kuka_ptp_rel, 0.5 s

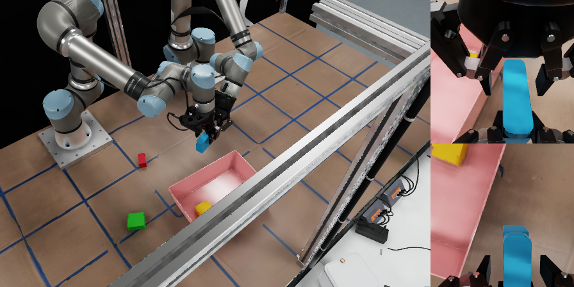R joints 114 -74 95 -112 -91 99, 484 -16 181, 1 0 -100, -96 -27 -1, 58. L joints -95 -98 -126 -26 48 63, 473 22 168, 18 -68 -71, -96 -27 0, 31. Camera 1143 -543 1172, -48 42 -77, 65 76 1

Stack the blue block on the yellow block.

R: PTP_REL {A1 -0.22, A2 -0.06, A3 -0.17, A4 0.29, A5 0.50, A6 -0.24}
R: GRIP(17.5)
L: GRIP(9.5)
